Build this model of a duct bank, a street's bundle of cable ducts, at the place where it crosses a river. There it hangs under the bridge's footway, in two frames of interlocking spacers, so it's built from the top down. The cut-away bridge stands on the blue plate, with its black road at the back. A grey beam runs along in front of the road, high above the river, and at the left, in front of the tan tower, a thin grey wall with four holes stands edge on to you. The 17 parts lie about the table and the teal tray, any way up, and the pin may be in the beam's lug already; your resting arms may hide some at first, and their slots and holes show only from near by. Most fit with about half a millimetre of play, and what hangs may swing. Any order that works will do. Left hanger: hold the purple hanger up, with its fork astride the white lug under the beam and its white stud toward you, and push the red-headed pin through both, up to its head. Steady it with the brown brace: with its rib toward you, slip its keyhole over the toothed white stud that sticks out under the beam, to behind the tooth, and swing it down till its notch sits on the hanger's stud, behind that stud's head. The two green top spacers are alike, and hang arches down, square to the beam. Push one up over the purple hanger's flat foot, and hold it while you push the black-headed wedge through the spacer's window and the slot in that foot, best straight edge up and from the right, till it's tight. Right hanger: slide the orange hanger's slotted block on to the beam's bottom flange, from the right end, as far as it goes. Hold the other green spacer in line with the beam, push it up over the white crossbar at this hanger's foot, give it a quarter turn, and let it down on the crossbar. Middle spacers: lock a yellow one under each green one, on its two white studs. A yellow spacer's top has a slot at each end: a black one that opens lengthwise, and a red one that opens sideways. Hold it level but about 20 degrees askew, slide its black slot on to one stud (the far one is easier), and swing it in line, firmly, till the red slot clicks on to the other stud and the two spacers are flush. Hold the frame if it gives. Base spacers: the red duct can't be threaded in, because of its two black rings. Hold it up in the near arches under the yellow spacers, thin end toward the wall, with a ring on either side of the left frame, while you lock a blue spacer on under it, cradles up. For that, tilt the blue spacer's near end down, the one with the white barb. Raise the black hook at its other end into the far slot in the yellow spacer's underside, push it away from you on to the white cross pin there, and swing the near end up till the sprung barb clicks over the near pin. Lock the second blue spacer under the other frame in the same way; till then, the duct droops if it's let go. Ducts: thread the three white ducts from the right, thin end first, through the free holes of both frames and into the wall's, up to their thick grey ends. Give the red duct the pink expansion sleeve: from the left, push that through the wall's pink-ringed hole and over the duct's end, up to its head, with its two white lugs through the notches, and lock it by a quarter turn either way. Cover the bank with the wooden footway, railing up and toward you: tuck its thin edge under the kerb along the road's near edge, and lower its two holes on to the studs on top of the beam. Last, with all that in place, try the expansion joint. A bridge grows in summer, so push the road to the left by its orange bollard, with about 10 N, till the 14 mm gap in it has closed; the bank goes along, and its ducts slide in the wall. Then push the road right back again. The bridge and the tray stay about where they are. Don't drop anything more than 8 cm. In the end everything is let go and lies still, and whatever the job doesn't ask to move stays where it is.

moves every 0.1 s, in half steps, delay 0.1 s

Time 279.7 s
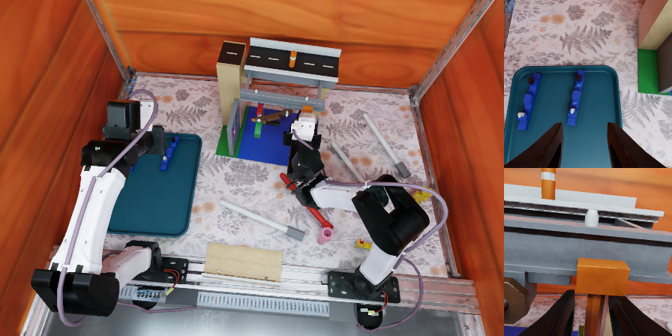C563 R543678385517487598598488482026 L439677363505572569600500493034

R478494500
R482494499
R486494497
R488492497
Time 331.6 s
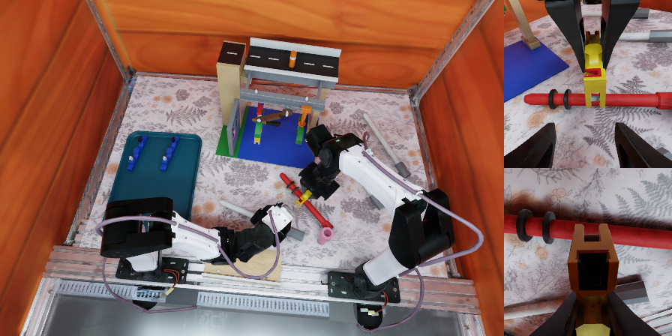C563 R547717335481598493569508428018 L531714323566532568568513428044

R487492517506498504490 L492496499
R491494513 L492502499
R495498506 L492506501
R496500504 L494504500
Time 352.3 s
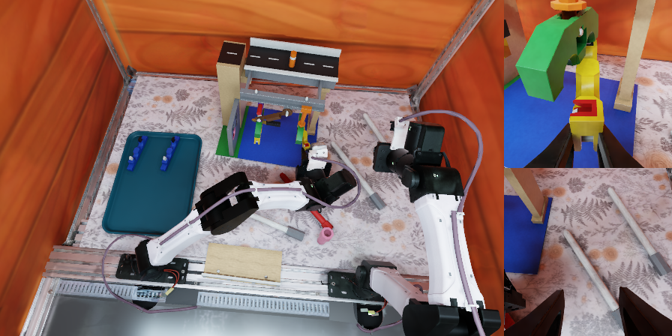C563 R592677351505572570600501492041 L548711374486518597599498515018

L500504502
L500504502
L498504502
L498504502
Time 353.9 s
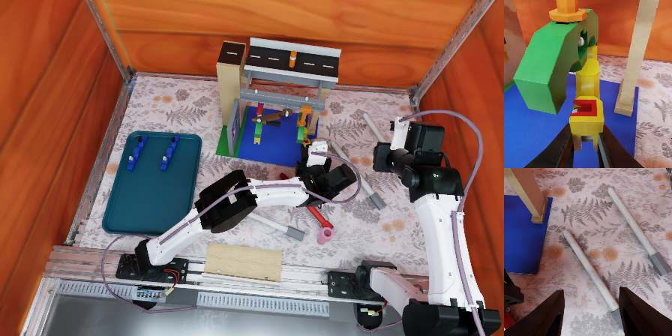C563 R592677351505572570600501492041 L547710376486520597599499515018

L498506504492500501490
L498506500
L498508500
L500508500
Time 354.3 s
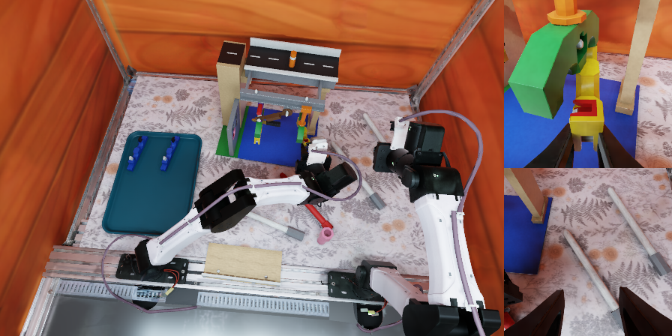C563 R592677351505572570600501492041 L547709377486522596599500515018

L498508500
L498508500
L498508502
L500508502
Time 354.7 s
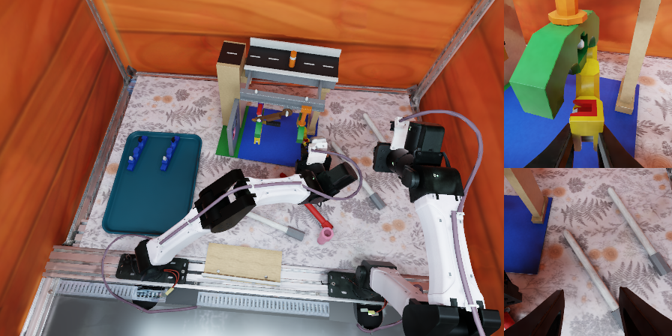C563 R592677351505572570600501492041 L547709376486523596599499515018

L500508502
L498508502
L500506502
L500506502
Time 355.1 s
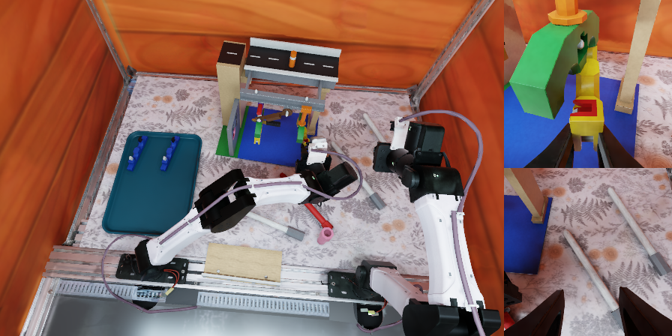C563 R592677351505572570600501492041 L547709376486523596599499515018

L500506502
L500506502
L500506500
L500506500
L500506500
L500506500
L500506502
L500506500
L500506500
L498506500
L500506500
L500506500
L496498500500504500490
L492490499500510498490
L488490497500516498490
L486482497496522498490
L486478499496526498490
L486480501498528498490
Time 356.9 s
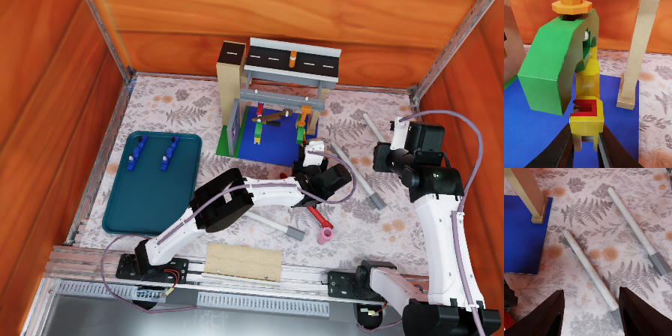C563 R592677351505572570600501492041 L546711376491524597600500509018

L486480501500528498490
L486480503500528498490
L486480503502528498490
L482478503502528498490
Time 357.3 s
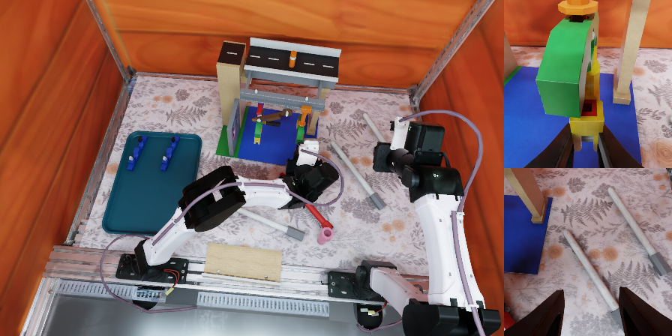C563 R592677351505572570600501492041 L544711376503525597600500497018

L480478504502528498490
L478478506502528498490
L478478506502528498490
L474476506502526498490
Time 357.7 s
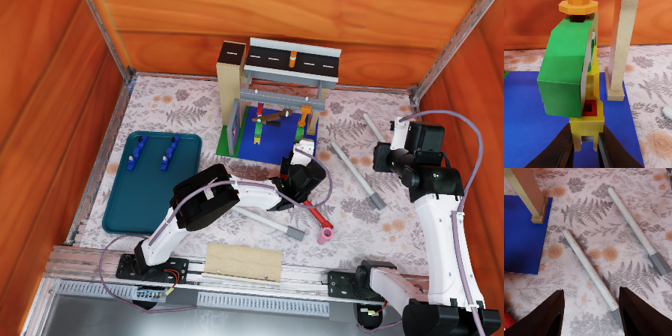C563 R592677351505572570600501492041 L542711375514525596599500485018

L474476506502520498490
L476476506502514498490
L479474508502508496490
L479474508502506496490
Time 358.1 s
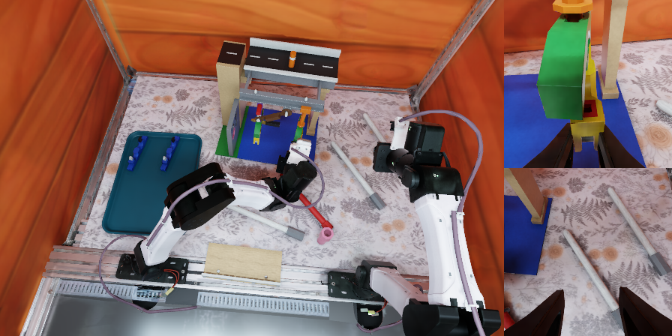C563 R592677351505572570600501492041 L542711375522525594597501477019

L482482505500500498490
L486488503500496500490
L486490503
L492490503498492500490
L498490500498486498490
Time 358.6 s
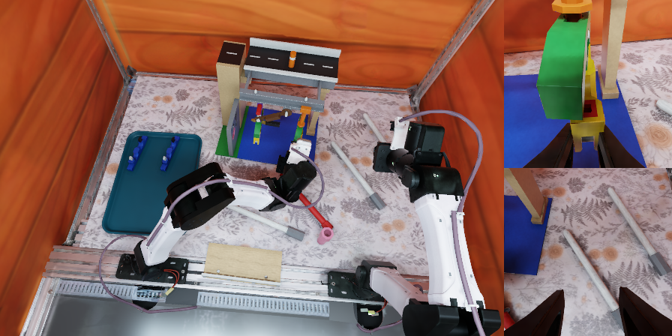C563 R592677351505572570600501492041 L542711375522525594597502477019

L502492500500482498490
L504494498502482498490
L504494496502482496490
L502496494500486498490
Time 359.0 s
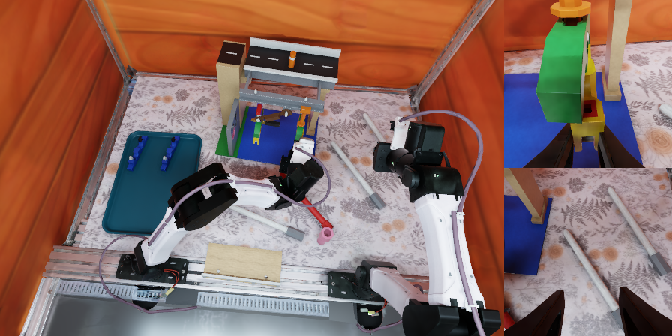C563 R592677351505572570600501492041 L543711376516526595599502484019

L498496494500490498490
L495498492
L495496492
L495496492
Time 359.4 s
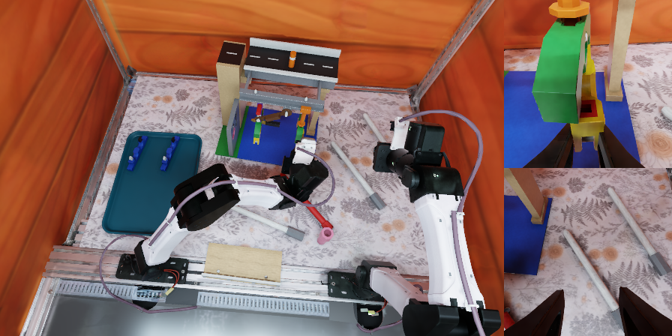C563 R592677351505572570600501492041 L543710376512526596599501487019

L496498494
L498498494
L498496494
L498496494
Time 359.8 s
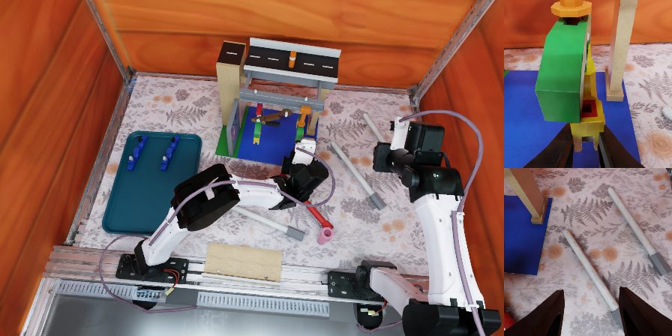C563 R592677351505572570600501492041 L543710376512526596599501488019

L498496496
L500496496
L500496498
hold
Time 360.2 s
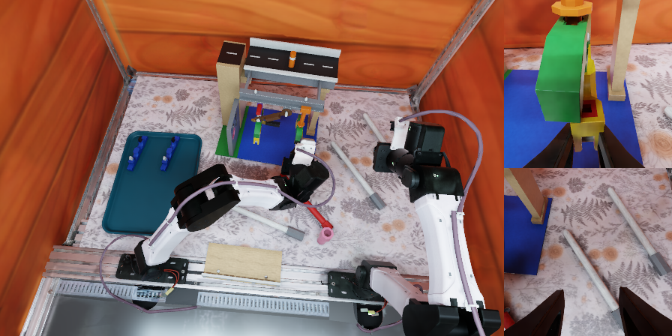C563 R592677351505572570600501492041 L543711375510526596599501489019

L502496498
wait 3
L504496500500496500490
L508496501496494498490
L514494503494488498490
L516494505492484499490
L506496504492496499490
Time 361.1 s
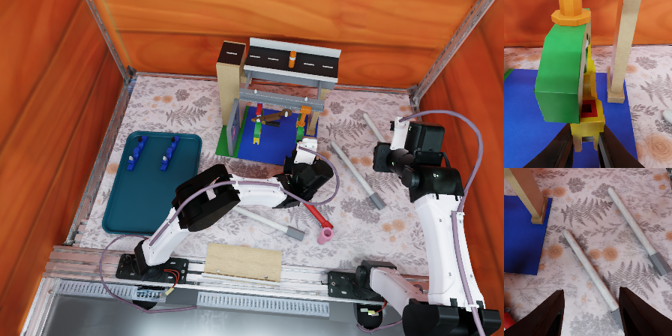C563 R592677351505572570600501492041 L544709375507527596600500492019

L495492506494508496490
L492492503498520496490
L490488503498526496490
L491480507500532496490
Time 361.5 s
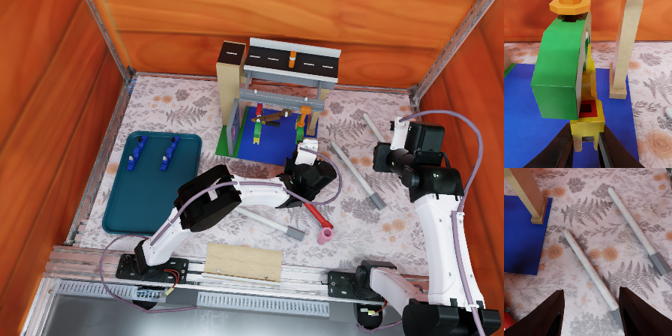C563 R592677351505572570600501492041 L543710375507529595600501493019

L493480509500532496490
L491480511502532496490
L489480511502532496490
L485480511502532496490
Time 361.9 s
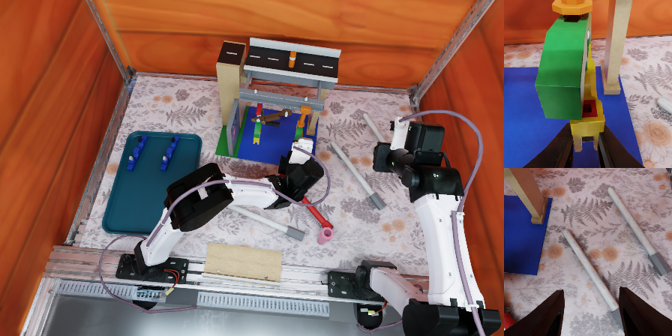C563 R592677351505572570600501492041 L542710374519530594598500480019

L485478511502534496490
L483478513502532498490
L485476515502530498490
L489476517502524496490
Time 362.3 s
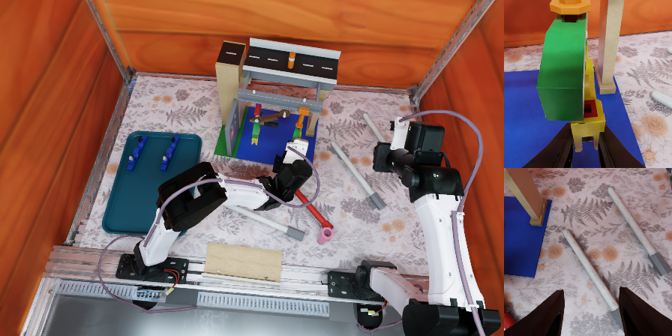C563 R592677351505572570600501492041 L540711374528529591596501471019

L489476519502518496490
L493476517502514496490
L495476514502514496490
L497482514500506498490
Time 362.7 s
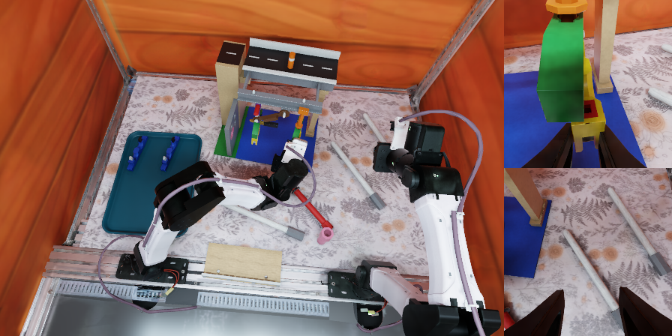C563 R592677351505572570600501492041 L540711373531530590594501467020

L499488516500498498490
L501492516500494500490
L507494513500488498490
L511494513502482498490
L511494513502484496490
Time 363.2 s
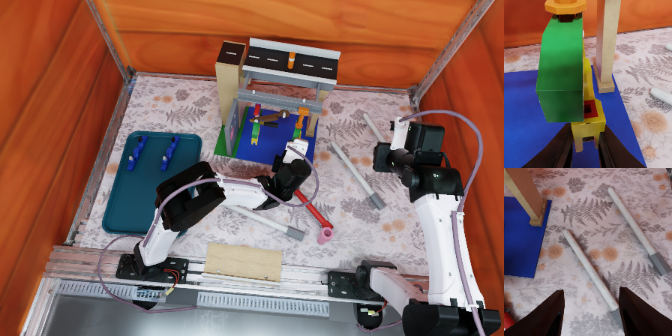C563 R592677351505572570600501492041 L540711373528530591596502471020

L511496511502484496490
L508498505502484498490
L508498505502486498490
L504498506502492498490
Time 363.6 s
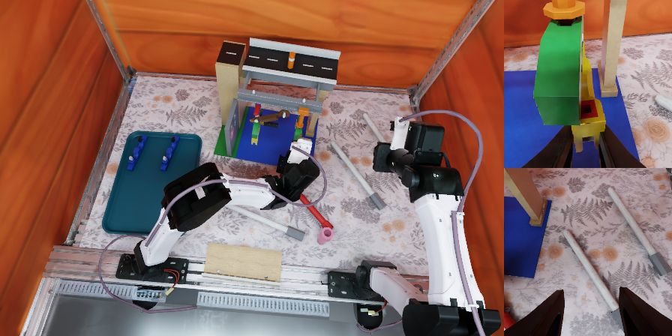C563 R592677351505572570600501492041 L542710374521529593597501477020

L504498504
L504498504
L504498504
L504498506
L504498504
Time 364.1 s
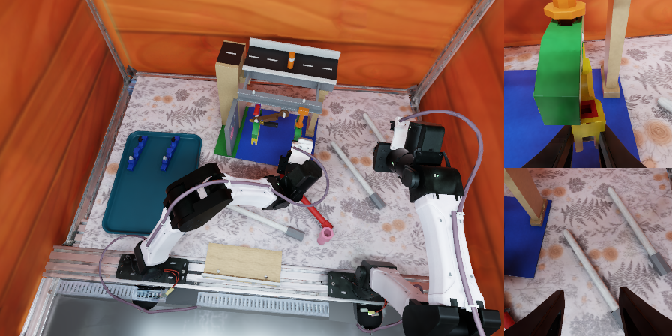C563 R592677351505572570600501492041 L542710374518529594598502480020

L504498504
L504498504
L502498504
L502498504
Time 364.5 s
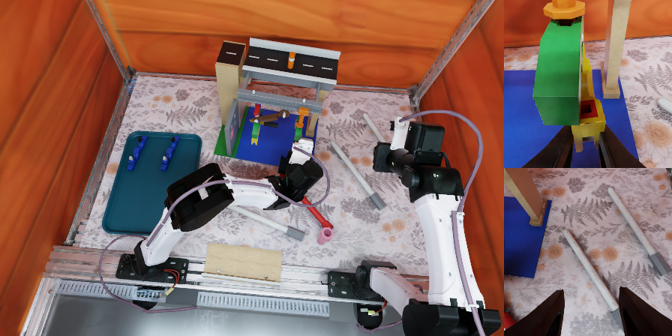C563 R592677351505572570600501492041 L542710374518529594598502481020

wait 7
L504498502498498498490
L508496501494494498490
L510494501492490501490
L508494501488486503490
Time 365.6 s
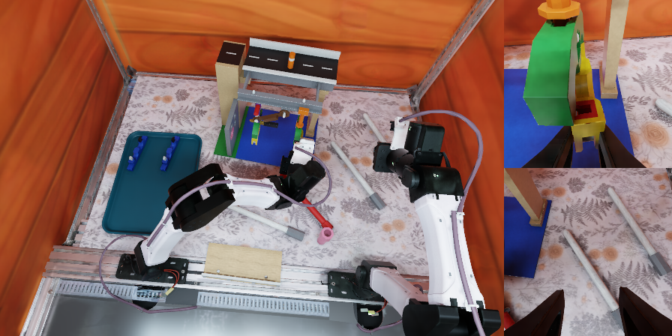C563 R592677351505572570600501492041 L543710374516530594598500483020

L500488504490498499490
L492482505494510496490
L486482505498520496490
L480482506498526496490
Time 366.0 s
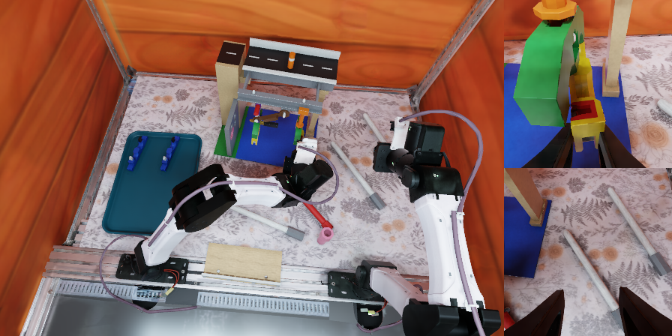C563 R592677351505572570600501492041 L544710374513532594599500486019

L478482506498530498490
L476480506500532500490
L475480508502530500490
L473480510502532502490
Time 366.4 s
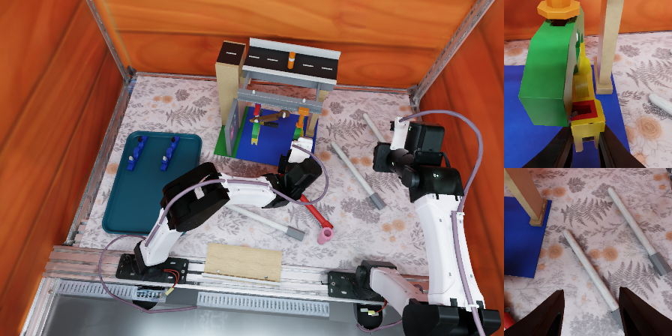C563 R592677351505572570600501492041 L542710374524533591597498475019

L477480510502532500490
L477478510504530500490
L477478510504530500490
L477478510504530500490
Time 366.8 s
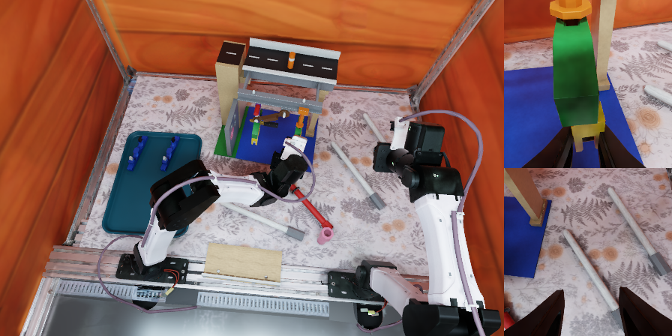C563 R592677351505572570600501492041 L539710374535534587593499463019

L481478508504526498490
L483478507504520498490
L485478507504516500490
L485478507504514500490
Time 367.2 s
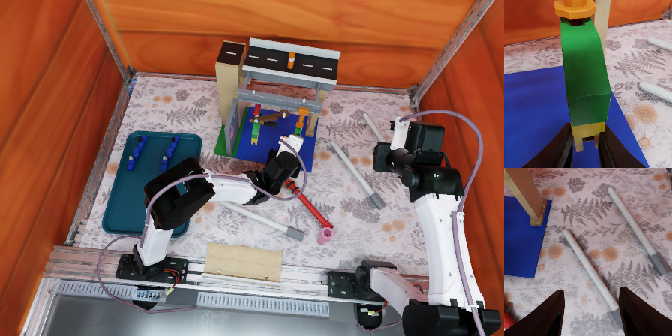C563 R592677351505572570600501492041 L538710374542534584590498456019

L489486507502508502490
L491494507500502504490
L495496506502494504490
L500496504502486504490
L502496504502486502490
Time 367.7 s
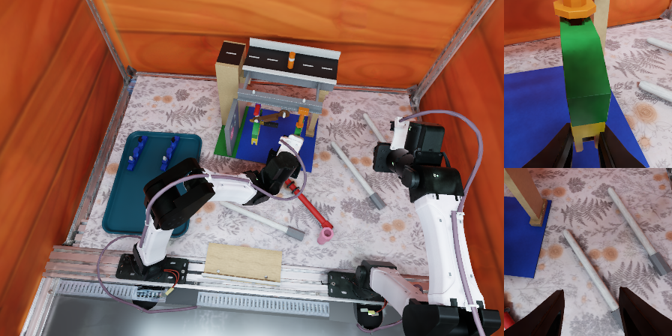C563 R592677351505572570600501492041 L538710374541534585590499457019

L504498502502482502490
L508498501504480500490
L510498501504482500490
L510498499502482498490
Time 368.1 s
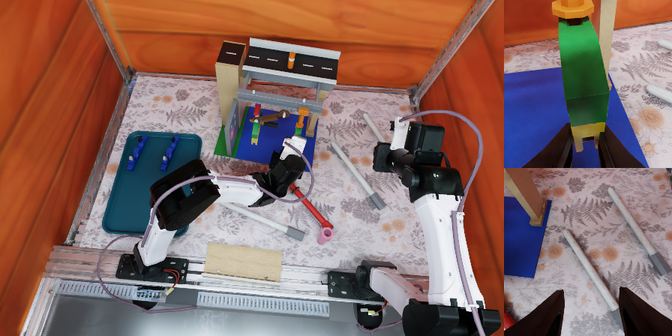C563 R592677351505572570600501492041 L539710374534533588593501463019

L508498497502484498490
L508500497500488498490
L506498498500494498490
L506496496
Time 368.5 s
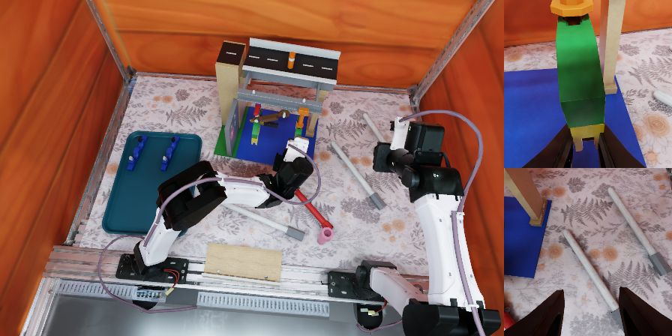C563 R592677351505572570600501492041 L540711375526531591596501472019

L506496496
L506496496
L506496496
L506496496
L506496496
R500500500500500500505 L508500501496502502490
R500500500500500500505 L508502505492504505490
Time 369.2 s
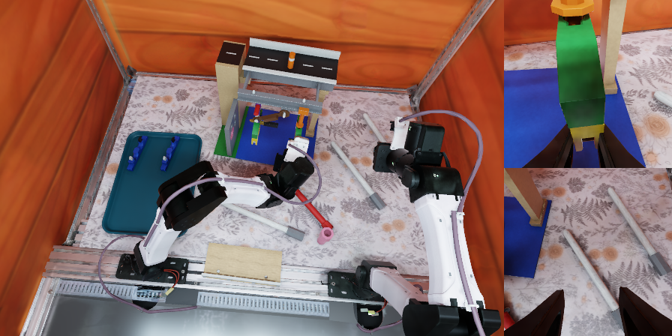C563 R592677351505572570600501492041 L540711375526531591596501473019

R500500500500500500507 L508502505494504504532
R500500500500500500505 L508500505496506502532
L506502504496506500525
L505516490494508504500
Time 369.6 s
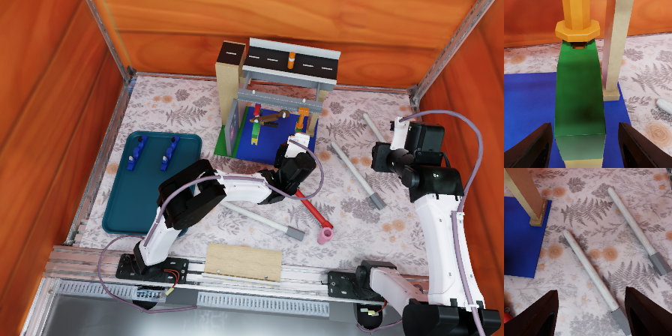C563 R592677351505572570600501492049 L540709377524532592597500475049

L509520481495508506500
L509520481495508506500
R500500500500500500505 L507520481495508506500
R500500500500500500505 L503518486496506506500
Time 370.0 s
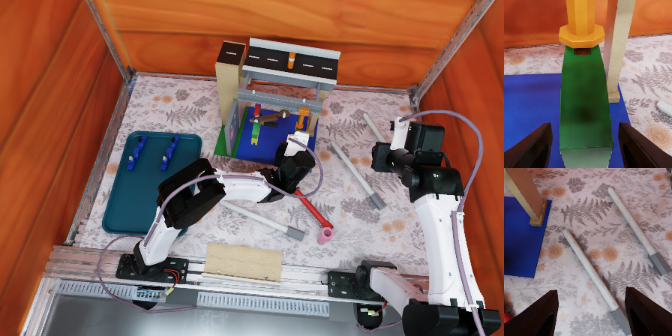C563 R592677351505572570600501492050 L540708378524532592597499475050

L499518488496504506500
L497516490497502508500
L497516490497502508500
L497512492498502506500
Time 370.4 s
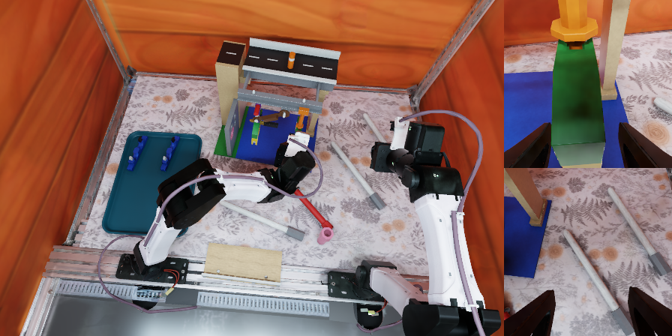C563 R592677351505572570600501492054 L541709377526533591596499473050

R490506497498496498500 L498508494
R482514495498492498500 L498504498
R463538487494482498500 L491492491502498500500
R448560478492474497500 L486484481502496500500
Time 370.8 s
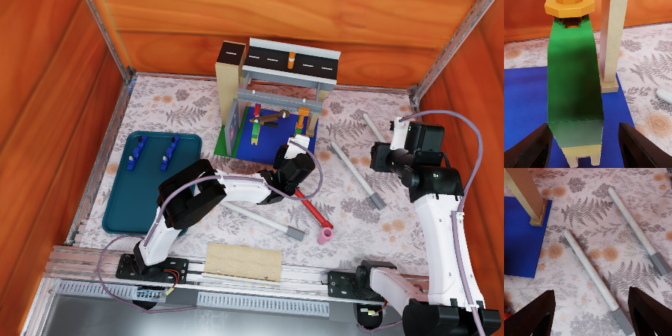C563 R592678351504572569600501493054 L540711376526535590596502472050

R423588470490460495500 L481476463
R409598469490452495500 L478458450504496496500
R395608468492444497500 L466430457503494490500
R391610469492442497500 L459412469503494484500
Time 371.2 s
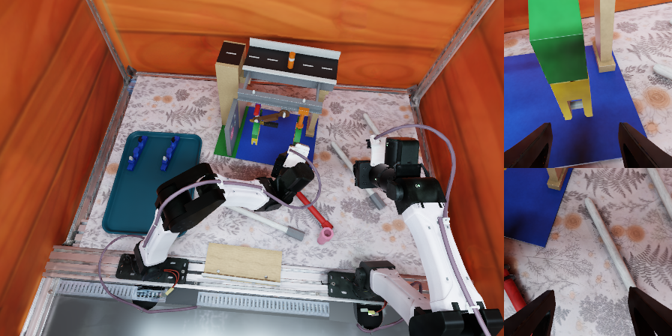C563 R581693345494579561599498511054 L539715369527539588594507468050

R389616469492440497500 L427394496498488480500
R389618469490440497500 L403390512496486480500
R398608474492444499500 L379394522493486483500
R406600478492450499500 L366404531489486485500
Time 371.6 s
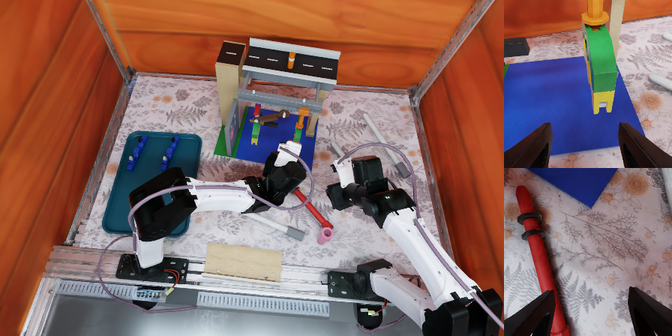C563 R565713337480585549592498540054 L530702365528538588595502469050

R424572484496460502500 L369420541487488493500
R437552491500468504500 L379434548486492499500
R458530497502478504500 L376456558483494509500
R472520496502486504500 L371468563481494518500
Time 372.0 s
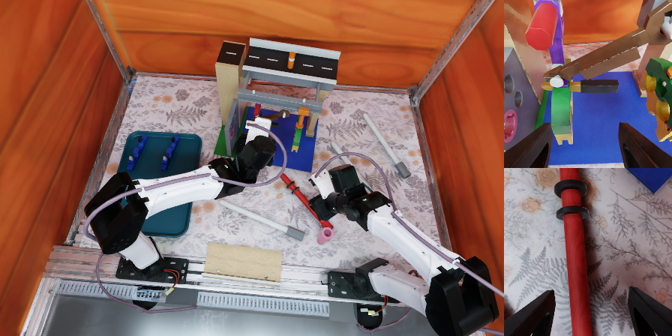C563 R555724334472587541583500556054 L509690373522542588597498477050

R482514495502490502500 L364466559481496518500
R485514493500492502500 L364458551483496515500
R489514491498492500500 L378454534485498511500
R491514491498494500500 L395454523487500509500
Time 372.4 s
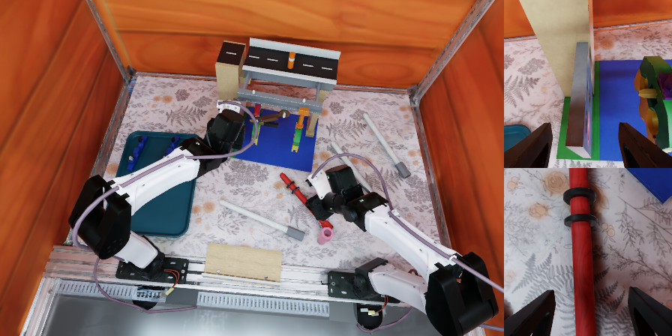C563 R553724335471586542581500558054 L486691383510555583599506484050

R491510491498494502500 L429460510490502505500
R491502493500494502500 L450464504496502502500
R494498496 L476462502
R494498498 L488456503506502498500
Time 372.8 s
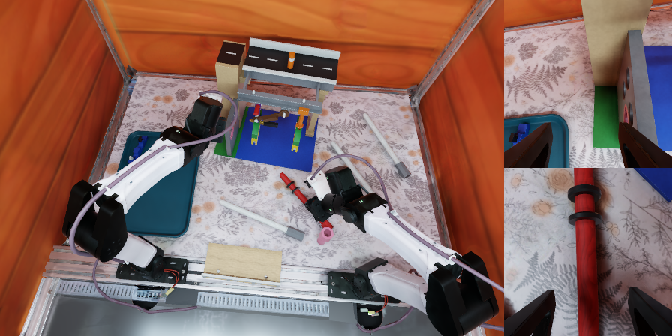C563 R553725334470586541580500560054 L474691385505563578598510485050

R496498498 L494450504510500495500
R496498498 L493448509511498493500
R496498498 L495444510511498493500
R496498498 L495444510513498491500
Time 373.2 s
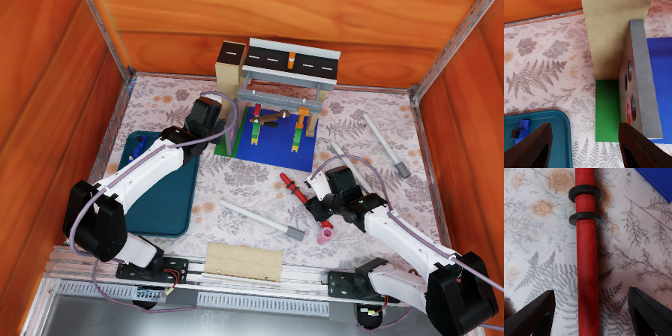C563 R552725334470586541580500560054 L473692384505565576598512483050

R496498498 L495450508511498493500
L494468504508498495500
L498486504
hold
